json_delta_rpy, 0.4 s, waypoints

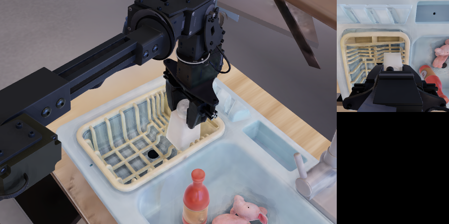R 332 96 139, -4 0 -100, 1 -100 0, 29. Camera 73 -214 569, 40 55 -73, 80 -60 0

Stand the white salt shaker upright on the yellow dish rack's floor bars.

{"arm": {"position": {"x": -2.0, "y": -0.4, "z": 9.6}, "rotation": {"roll": 0.4, "pitch": -2.1, "yaw": -0.4}, "grip": 0.00}}
